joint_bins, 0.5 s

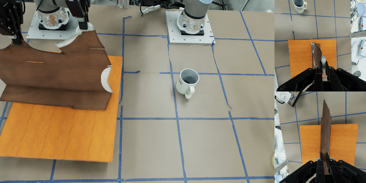R joints 81 -107 108 -106 -88 84, 451 -299 353, 24 -2 -97, -97 6 -24, 11. L joints -130 -104 -69 -83 103 -124, 450 -102 417, 30 3 -95, 95 -9 30, 11. Camera 869 5 799, -49 7 -87, 2 100 7

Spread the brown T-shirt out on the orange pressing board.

136 143 115 131 125 136 1 138 124 135 124 122 139 0
